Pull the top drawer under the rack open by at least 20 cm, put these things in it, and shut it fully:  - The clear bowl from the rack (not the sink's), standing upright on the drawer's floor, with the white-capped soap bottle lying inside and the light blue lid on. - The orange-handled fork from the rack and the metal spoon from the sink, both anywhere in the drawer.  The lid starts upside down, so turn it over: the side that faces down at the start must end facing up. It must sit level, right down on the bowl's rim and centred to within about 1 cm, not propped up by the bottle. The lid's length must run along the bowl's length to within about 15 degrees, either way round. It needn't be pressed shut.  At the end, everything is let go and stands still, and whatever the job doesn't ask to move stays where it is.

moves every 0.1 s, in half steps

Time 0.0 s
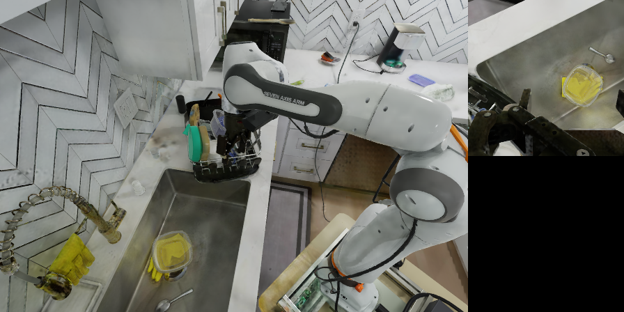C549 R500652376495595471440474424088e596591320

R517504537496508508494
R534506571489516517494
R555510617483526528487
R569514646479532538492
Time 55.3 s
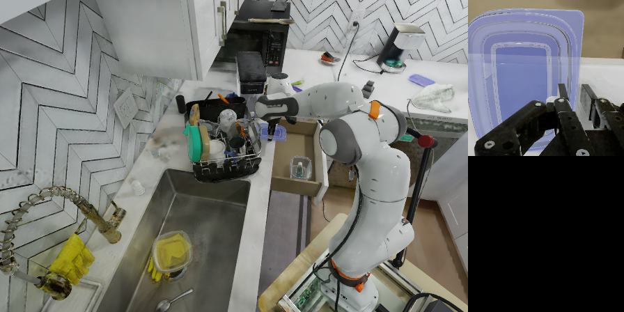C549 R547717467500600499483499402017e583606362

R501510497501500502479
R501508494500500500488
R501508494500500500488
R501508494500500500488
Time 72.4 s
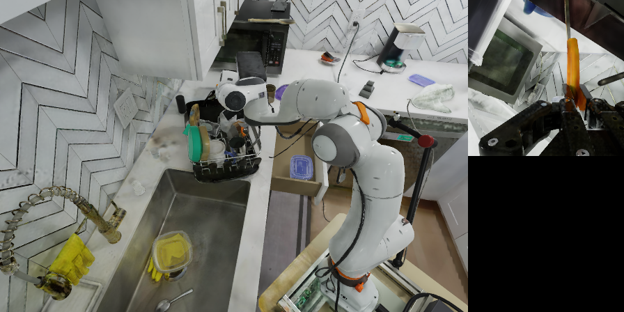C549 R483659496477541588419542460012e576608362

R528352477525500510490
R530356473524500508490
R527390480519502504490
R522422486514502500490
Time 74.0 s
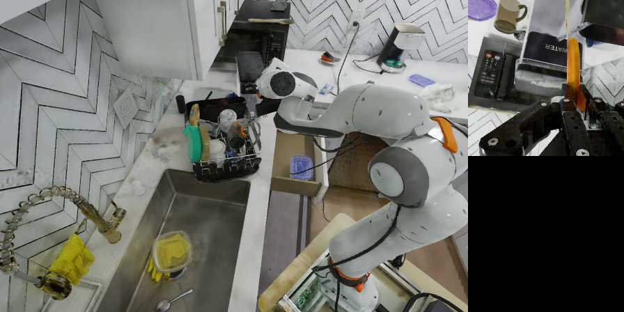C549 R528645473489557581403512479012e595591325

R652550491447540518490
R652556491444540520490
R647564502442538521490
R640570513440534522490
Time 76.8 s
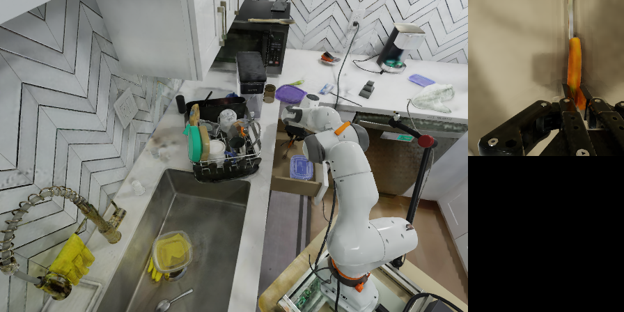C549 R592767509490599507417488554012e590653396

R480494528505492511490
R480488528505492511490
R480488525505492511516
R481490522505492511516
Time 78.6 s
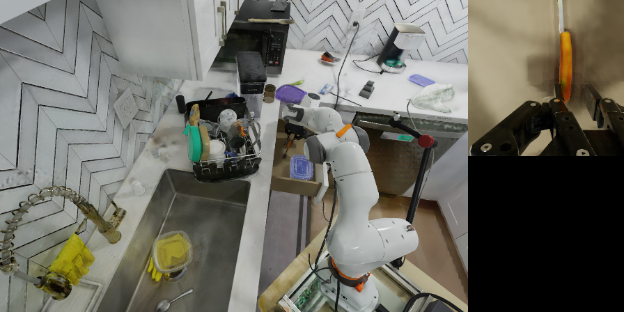C549 R589766513485598509415482550028e592655396

R502392489
R507350478
R512318461
R516304444
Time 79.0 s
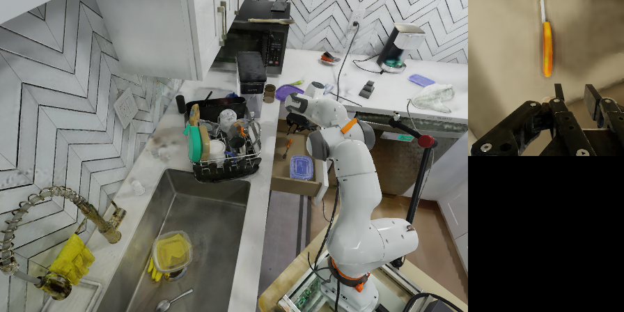C549 R589747515483598510415480549028e592646394

R515304428497502495500
R514308419496500493500
R502316401493494493500
R489320388491490489500
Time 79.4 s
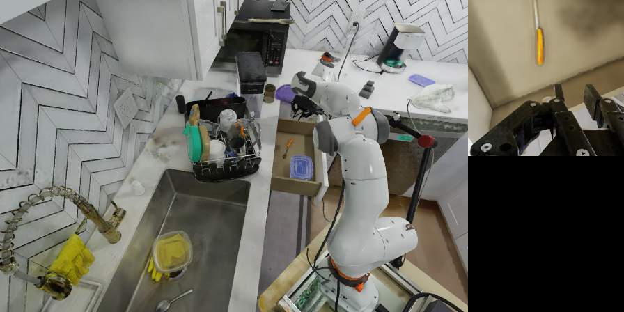C549 R589717509482598510414480547028e591628385

R459340364487476487500
R431356347486466485500
R405380330485454484500
R393398322483448482500
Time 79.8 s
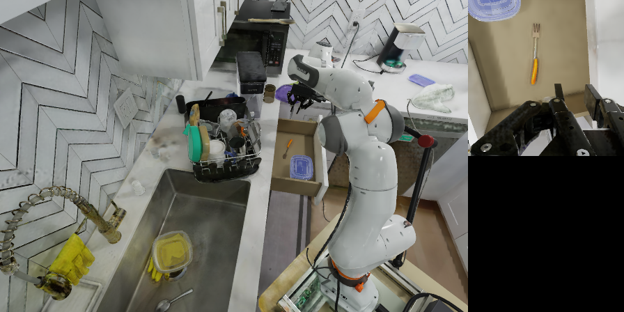C549 R576694492486599500406487532028e588614372

R388410318481444482500
R386416319481442482500
R388418322483440482500
R391418327485440481500
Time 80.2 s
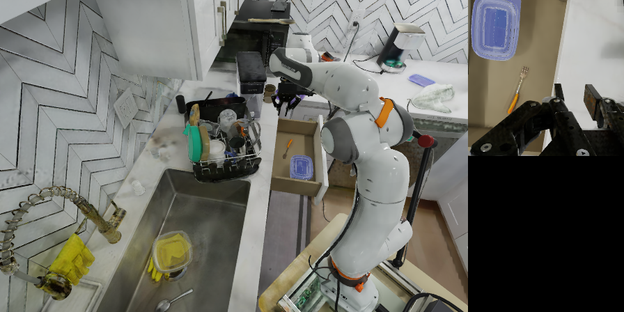C549 R555680467495599486400495502028e584605360

R394422328486440483500
R394428328487440484500
R395438329490438485500
R397448328490436485500
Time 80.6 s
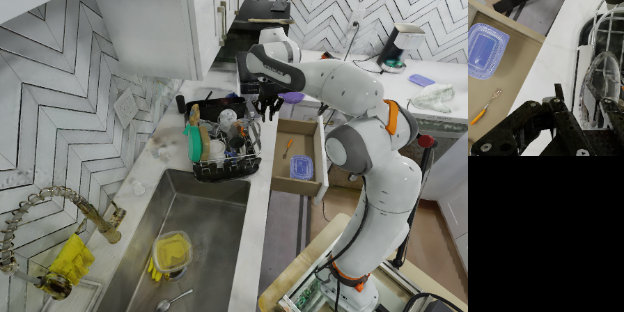C549 R534668442506597478405499470028e581600350

R397460328491436487500
R398470330494436487500
R401480331495436489500
R403488330496436491500
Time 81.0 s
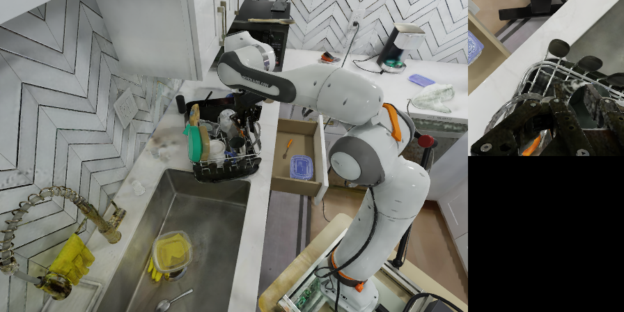C549 R513663416517595475420498440028e578598343

R405496330498436494500
R406502332501436494500
R411508331502438496500
R413510330503440498500
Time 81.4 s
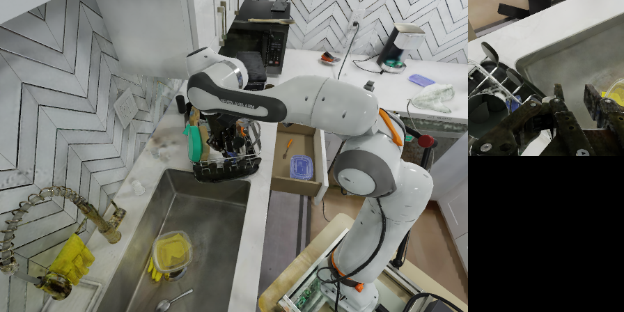C549 R494662388524594478444495417028e575597336

R415514331506442501500
R415516334507444503500
R415522334509446506500
R410526337509448511500
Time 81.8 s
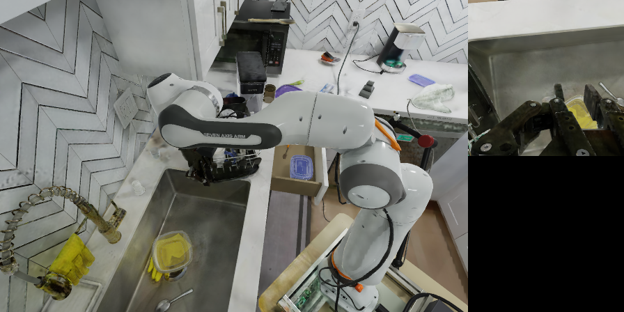C549 R479662358528595484471492405028e571597331

R405534337510450512500
R401538338512452514500
R398542337511452517500
R394542338511454517500
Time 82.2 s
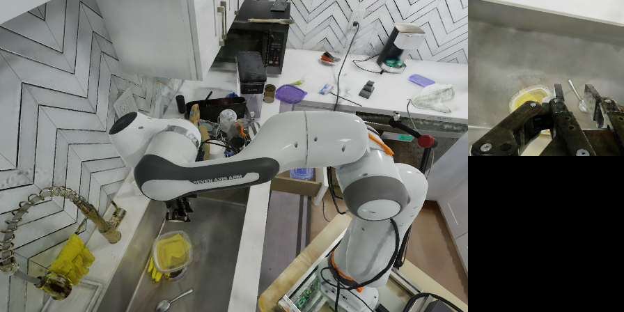C549 R466666330525596491497492400028e567598326

R391552342510454519500
R387564347509454521500
R398602373507456522500
R409634397505456523500
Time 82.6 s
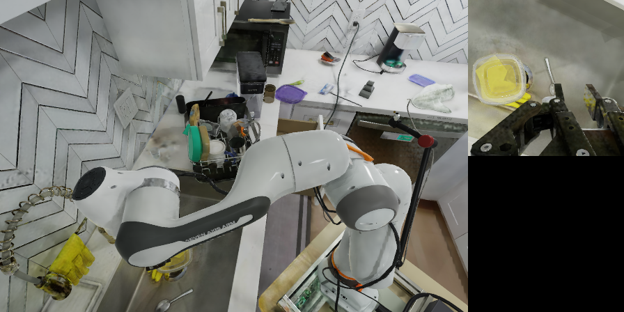C549 R452676305518598498521494403028e559602322

R431666438503462522500
R453686469503466522500
R474694493504470521500
R487694506504474521500
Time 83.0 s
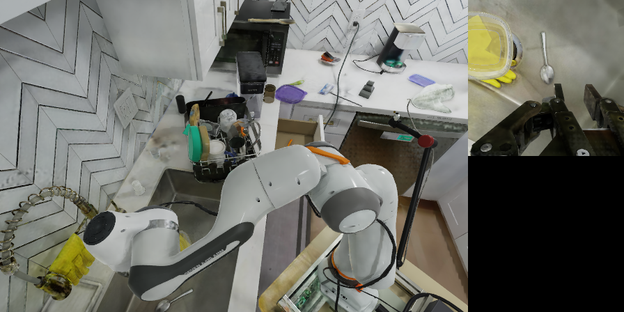C549 R444702297509600498538494408028e552607323

R496690512506478520500
R500688514505482518500
R503688512504486514500
R505688508505490511500
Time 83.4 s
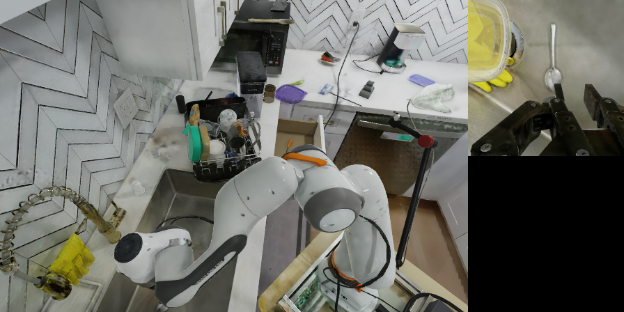C549 R443731299504600498545496411028e546612326

R503672505505492508500
R500656500505496508500
R498602497504498507500
R496554493505500508500
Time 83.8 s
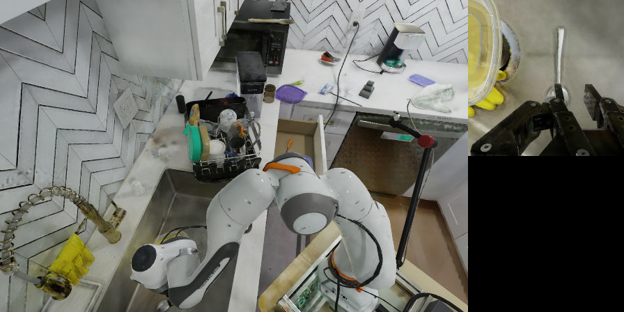C549 R445753300504600497547495412028e538621328

R494514494507500507500
R491496497508500509500
R492492498507500507500
R494494499509502506500
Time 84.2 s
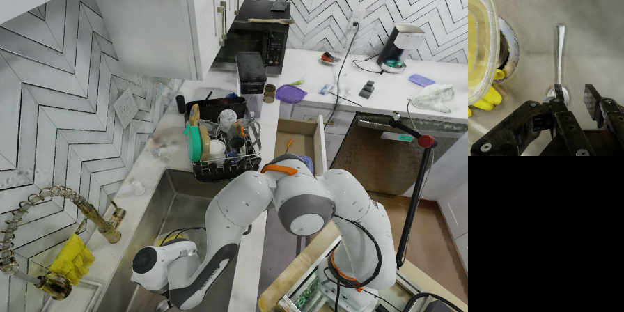C549 R444754299502600497547496412028e537622327

R500496500508502504500
R503496501505500504500
R504496502
R506496506
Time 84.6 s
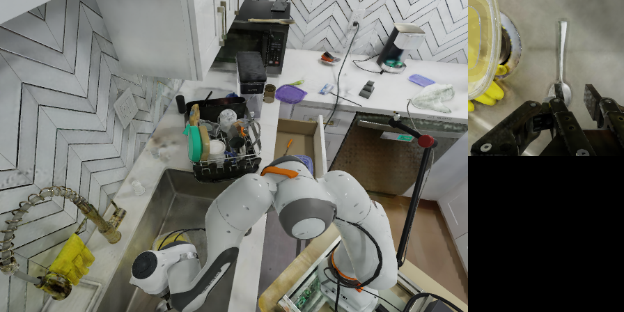C549 R443754298500600500547500412028e537621326

R509498506
R509500503
R509502499
R506502498
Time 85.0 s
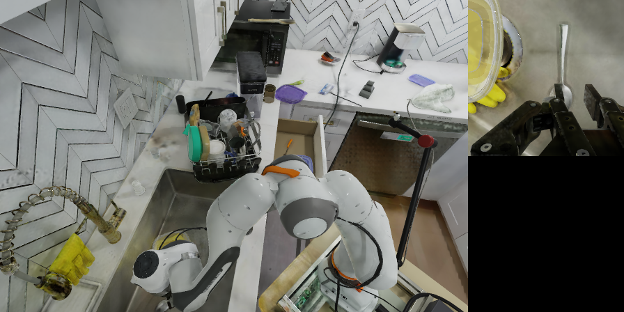C549 R444753299500600500547500412028e537621326

hold
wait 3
R498526501
R497552502500496500500
R495578503
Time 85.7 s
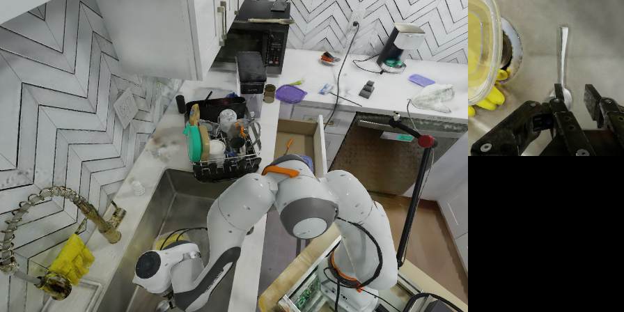C549 R444755300500600501548500412028e537621326

R493598500
R491606497497498499495
R487604492497498499495
R483588489500498500494
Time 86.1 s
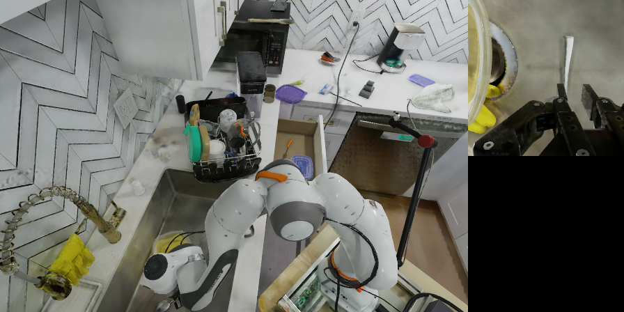C549 R446768301500600499549499413023e533627327

R479574490
R476562492
R476554492
R477542494
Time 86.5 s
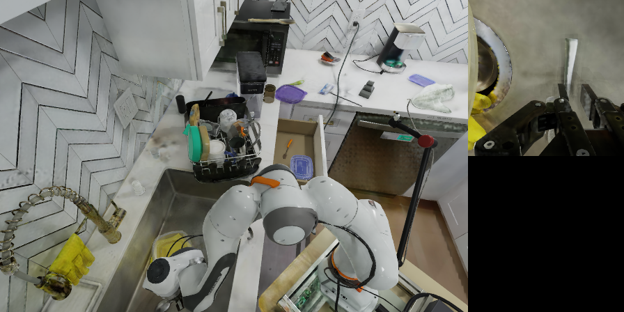C549 R446775300501600499550499413021e530631326

R477532494
R478524495
R480520494
R481520496
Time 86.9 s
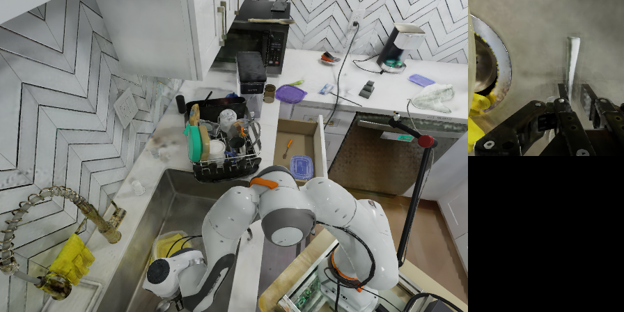C549 R446776300500600499550499413021e529633326

R482520495
R485520495500502500479
R489518495500502500479
R494510499500500500482
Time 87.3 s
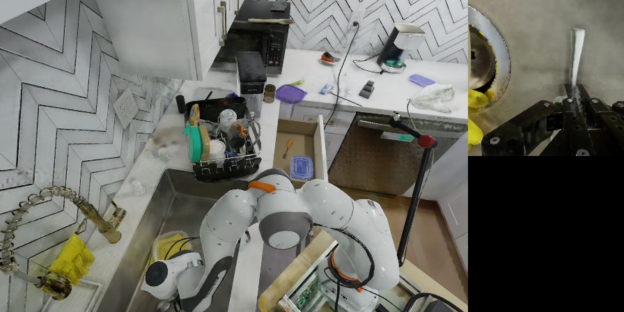C549 R443778299500600500549500413007e528635325

R498506501502500499492
R504506502501500497494
R506506501501500497494
R507506503501500497494
R508506502
R508506502
R508506502
R507506503
R508506502
R508506502
R508506502
R508506502
R508482502
R508458502
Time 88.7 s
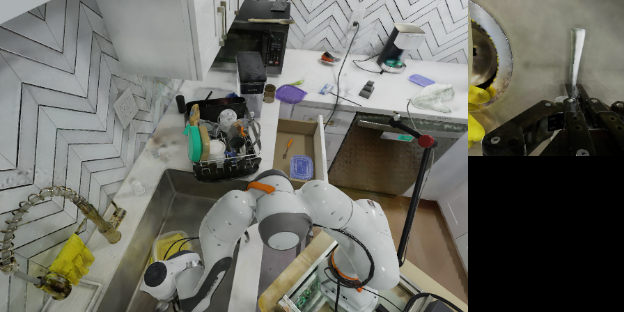C549 R443778299499600500549500413006e528635325

R508422502
R508386502
R506342498
R509310496
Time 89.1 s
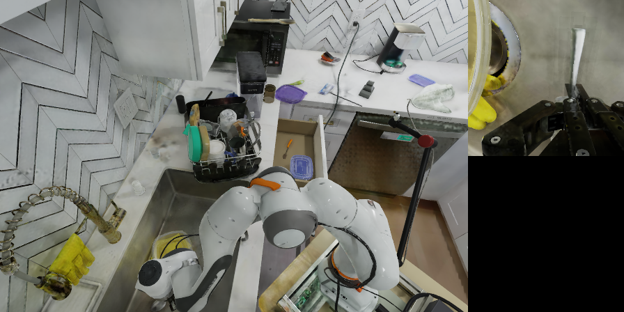C549 R441768300500600502549502413006e531630325

R519288497
R529278500
R539276498497500495494
R544280498497504492494
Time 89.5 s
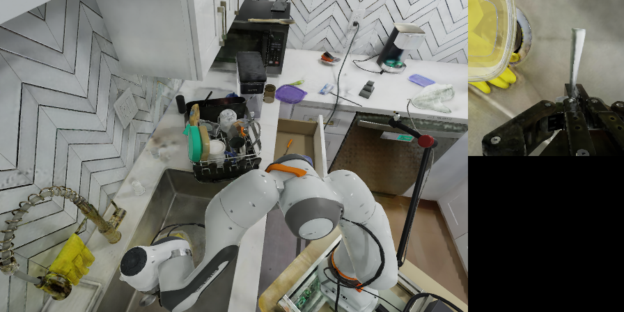C549 R439740299501600502546501411006e540617324

R548284493498508489494
R543286489498510489494
R538288485498512489494
R535290484497514488494
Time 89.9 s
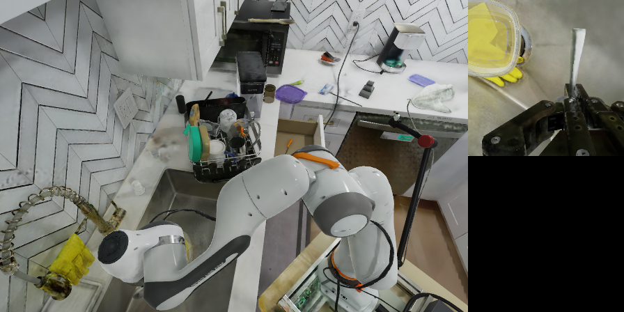C549 R443710299506600504541501409006e550608322

R537292495497520488494
R541292504496524486494
R555304536495530484494
R568316563495536484494
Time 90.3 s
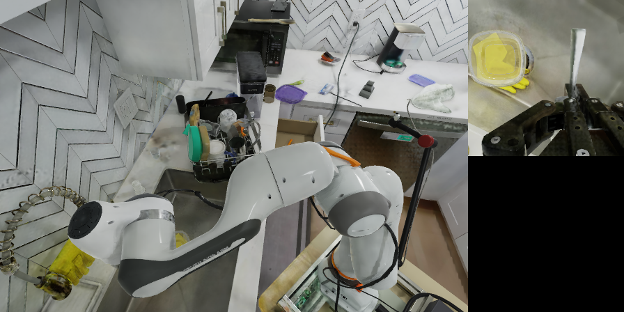C549 R448682303514599504528500404006e556604321

R585350607495540484494
R597380637493544486494
R609416658491546487494
R614438667490546488494
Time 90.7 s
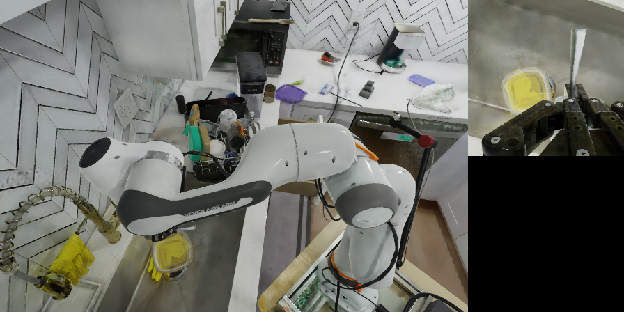C549 R459666326523597500505499400006e562600324

R620454668491546489494
R625464665491544489494
R628468658492544491494
R630470654493544493494
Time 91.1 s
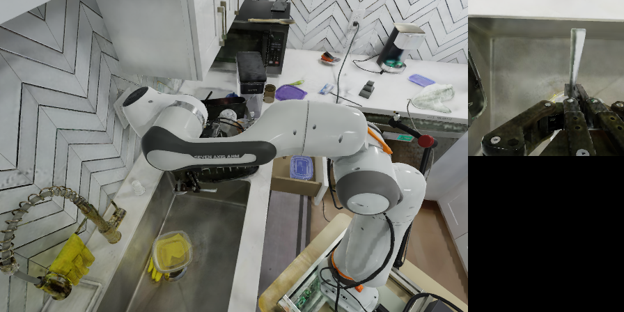C549 R474661357529596493478499402006e568598330

R630472651492546496494
R629474650494548499494
R630478647496552501494
R629482642497554502494
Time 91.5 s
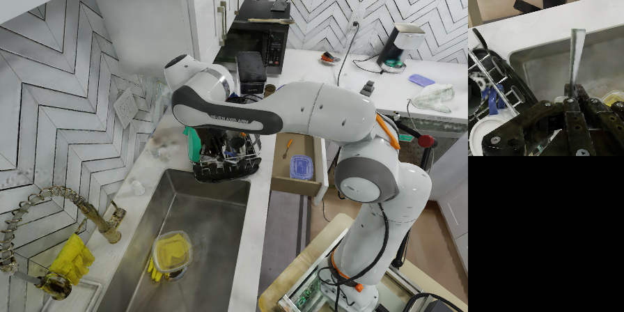C549 R492659386530595486453502412006e573597335

R632484639498558504494
R628486636500560507494
R627492635503562508494
R622496635505564511494
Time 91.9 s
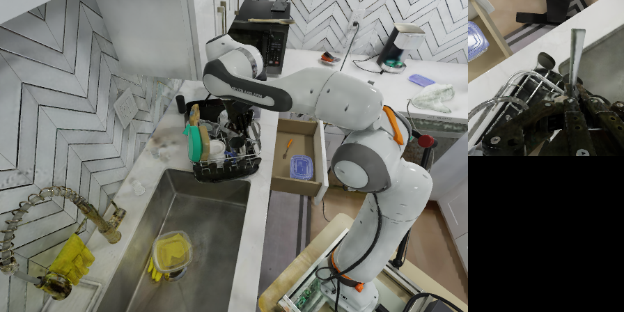C549 R514659412526594480428505431007e577597340

R617508638508564512494
R613520643510564512494
R612538645512562514494
R610548646513560513494
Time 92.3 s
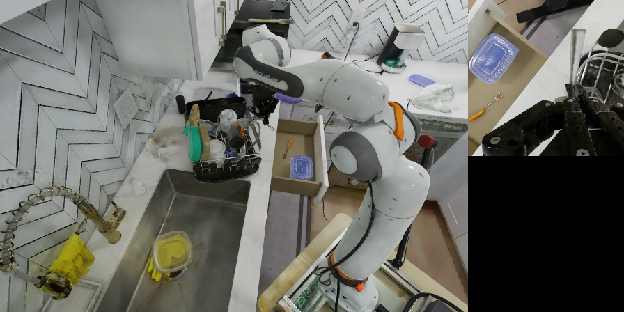C549 R536663435518596479409508459007e581598346

R611562640513558513494
R612570637516556513494
R612580635516554513494
R614586631518552512494
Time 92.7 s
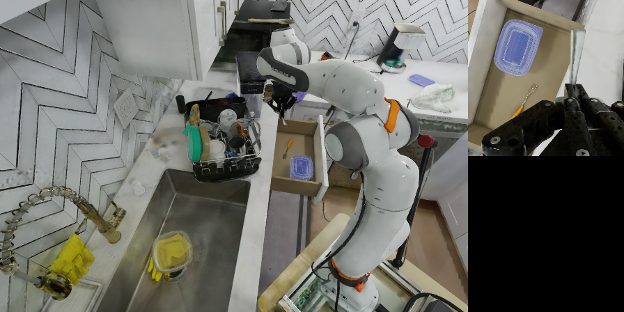C549 R556675458511598483401510488007e583602355

R615592628518552512494
R617594627519552514494
R618594628519552514494
R620592632520552513494
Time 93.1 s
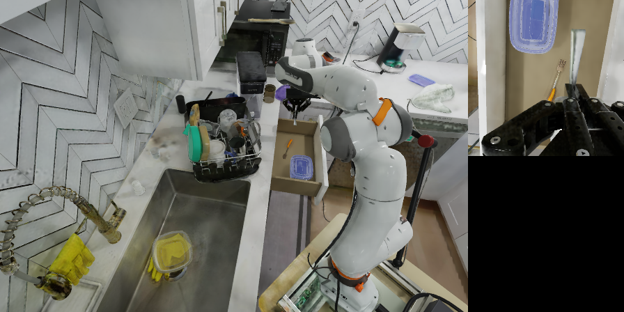C549 R577691476506599490402508516007e585608365

R611596628519548511494
R601602625519544511494
R576614601517534511494
R555622581514526510494
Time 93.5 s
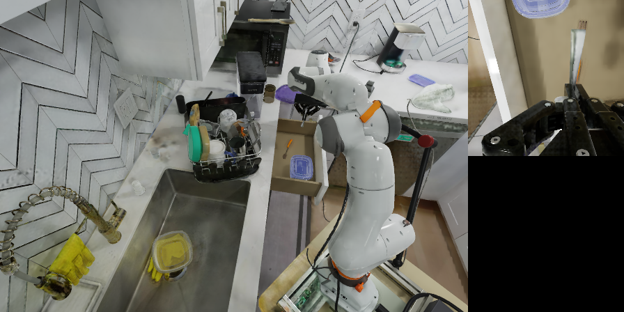C549 R594709492504600496407505536007e587617376

R531624554508516509494
R514622536508510509494
R504616524507506510494
R501614516507504510494
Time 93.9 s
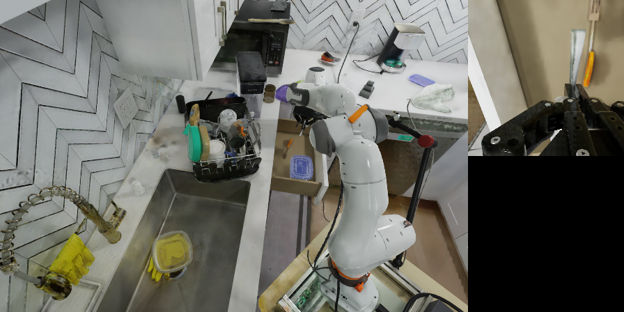C549 R598730496505600497409505540007e587627383

R504616509505504511494
R503618505505502511494
R502620503505502511494
R502620503505500511494
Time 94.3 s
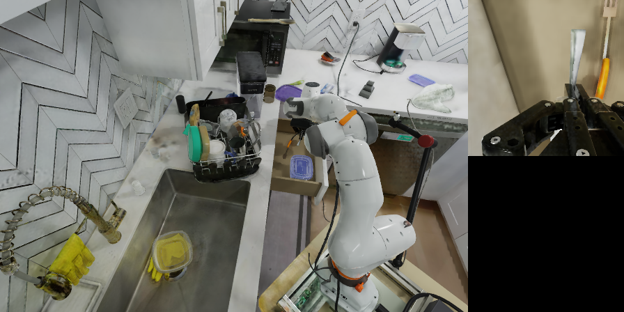C549 R599749496506600497409506542007e585635388

R502604503506500513494
R502588506506498513494
R499564510506498513494
R499548513506500513494
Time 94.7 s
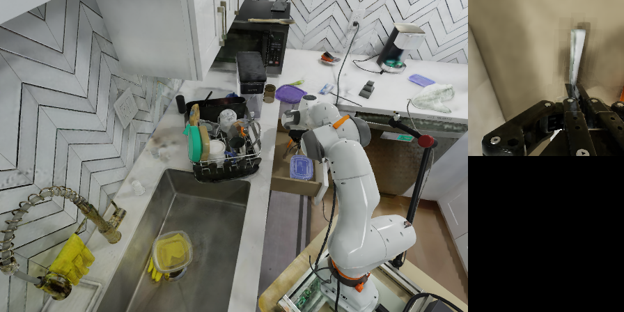C549 R600765495506600497409507542007e585643392

R495522515506500513494
R495504518506500513494
R495492518506500513494
R495490515506500513494
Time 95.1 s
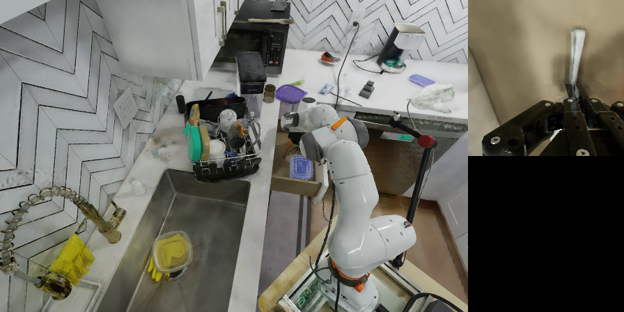C549 R599768495506600497409507542007e585645393

R496492512506500513516
R496492512506500513516
R498492508505500511515
R499492506503500508513
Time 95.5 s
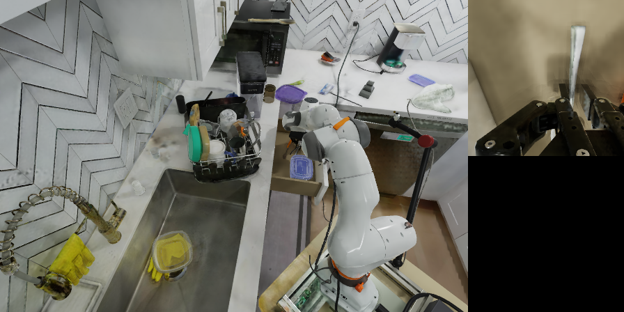C549 R600768497502600499409502542021e587645393

R497492499
R495492496
R494494494
R496496493
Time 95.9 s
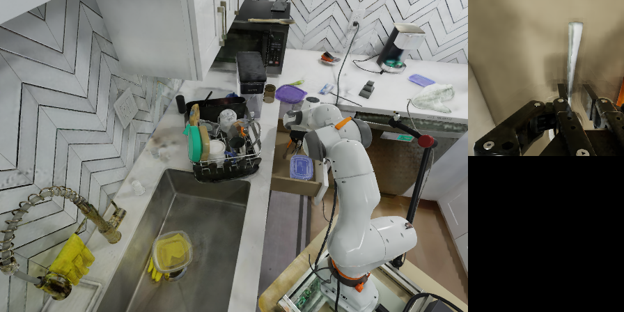C549 R599767498500600500409500542022e588645393

R498498494
R502498492
R502500492
R502500492
R502500492
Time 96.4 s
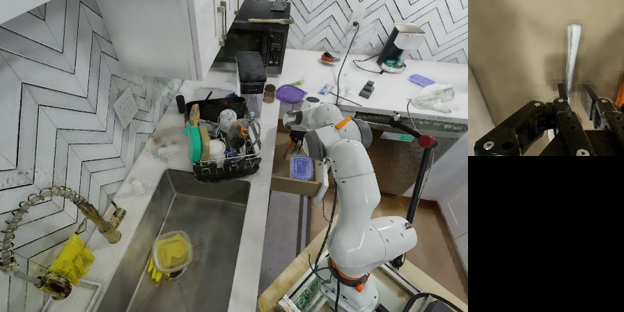C549 R599767497500600500409500542022e588645393

R501500494
hold
hold
hold
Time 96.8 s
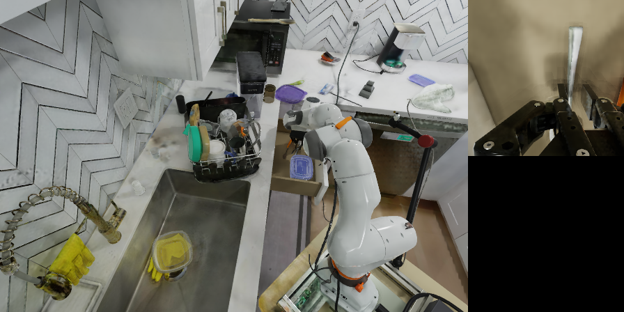C549 R599767497500600500409500542022e587644393

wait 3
R504500502
R504500502
R503468501
R503438501
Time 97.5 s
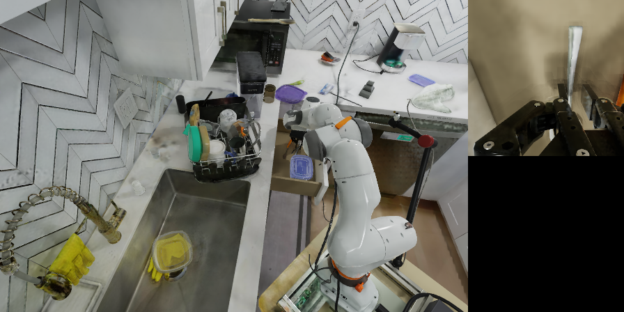C549 R599766497500600500409500542022e587643392

R502390499
R500354493
R500326486
R501312480494500502500
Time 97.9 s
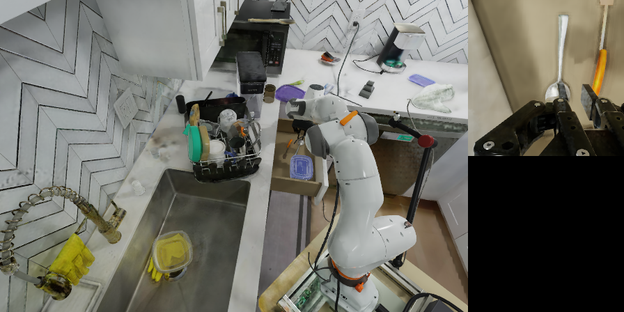C549 R599746500500600503409499542022e587634388

R520322465494496502500
R539340453495494503500
R571396430497488507492
R597446410498482511492
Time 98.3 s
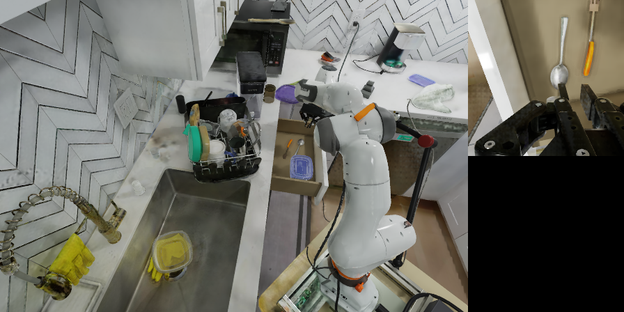C549 R605722495497600503408496539017e590621380

R612486398498478516488
R617504397502478518494
R612508405506478520490
R607506411509478521494
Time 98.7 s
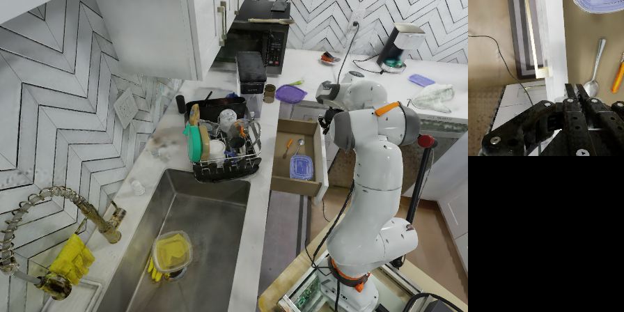C549 R624723480489599501405489529005e598613373

R578530430510482522493
R553558449511488524500
R518590476511494524500
R496614498510498522500
